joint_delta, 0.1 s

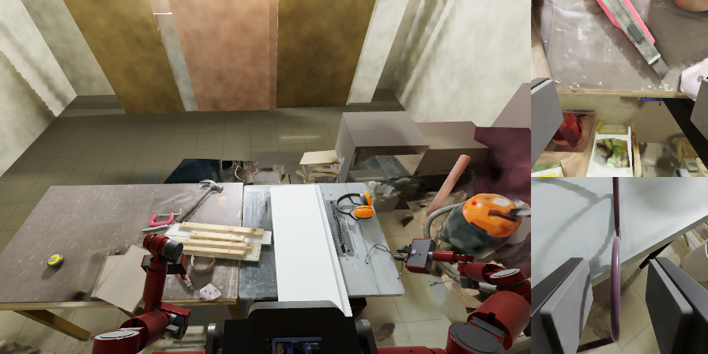R joints -35 32 143 46 23 47 -146, 497 -574 29, 44 52 -74, 84 -53 13, 32. L joints -114 -90 106 -116 -10 139 -24, 373 438 128, -1 0 -100, 4 -100 0, 78. Camera -78 45 1184, 69 0 -72, -1 -100 -2

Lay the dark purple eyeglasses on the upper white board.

R498501501500501500498493
